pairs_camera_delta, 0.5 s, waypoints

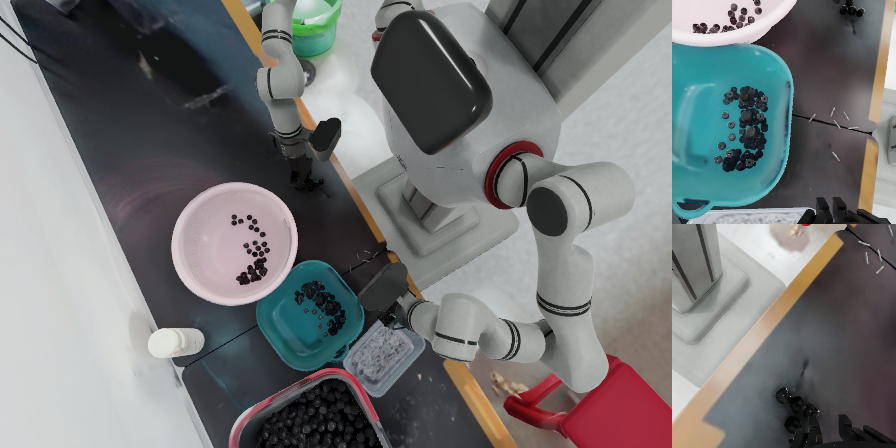R -80 -101 1067, 11 51 85, -36 82 -44, 22. L 112 170 891, -17 7 98, 72 -68 17, 8. Camera 1046, 0 -25 -97

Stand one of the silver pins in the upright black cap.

R: position x=-34 y=-28 z=+7 rotation rx=+13.9 ry=-28.8 rz=-15.2 grip=-1 | L: position x=+0 y=+0 z=+0 rotation rx=+0.0 ry=-0.1 rz=-0.1 grip=-1
